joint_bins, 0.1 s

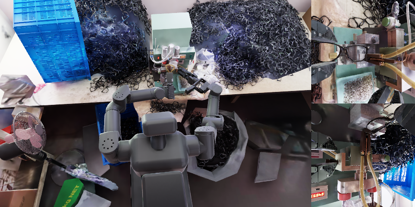R joints -37 -25 -5 -52 73 -57 3, 675 -222 270, 77 64 -7, 6 4 100, 27. L joints -83 5 -99 -82 130 4 72, 555 -117 198, 63 -5 -78, -5 -100 2, 46. Camera -192 14 1348, 47 -2 -88, -6 -100 -1

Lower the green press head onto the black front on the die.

128 128 128 128 128 128 128 62 128 128 128 128 128 128 128 85
